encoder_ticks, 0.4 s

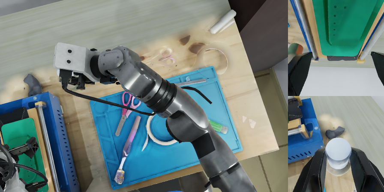R joints -102 -6 22 47 20 54 46, 378 131 156, 26 79 -56, 95 -32 -1, 27. L joints -157 100 -123 14 1 -86 -73, 247 270 160, 41 2 -91, -5 100 0, 79. Camera 165 8 760, 18 -5 -98, -29 -96 0
885,1984,2299,2585,2278,2659,2575,27,265,3180,652,2204,2062,1067,1218,79

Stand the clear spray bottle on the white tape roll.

1012,1852,2293,2264,2327,2806,2601,0,265,3180,652,2204,2062,1067,1218,80
